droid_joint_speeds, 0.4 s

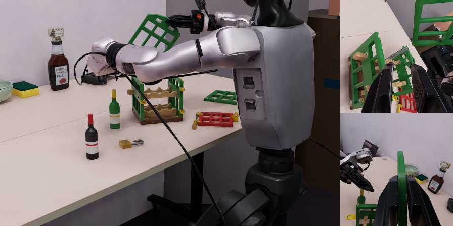R joints -51 -21 -2 -32 23 58 29, 348 -15 288, 65 76 6, 73 -65 23, 9. L joints -66 53 -34 42 -77 55 -56, 376 110 171, 36 -90 -24, -54 -41 73, 19. Camera -585 954 466, 66 -68 -32, -72 -69 0

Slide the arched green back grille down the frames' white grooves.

[-0.91, -0.32, 0.31, 0.97, 0.09, 0.46, 0.36, 1.00, 0.00, 0.01, 0.00, -0.01, -0.01, 0.00, 0.01, 0.77]
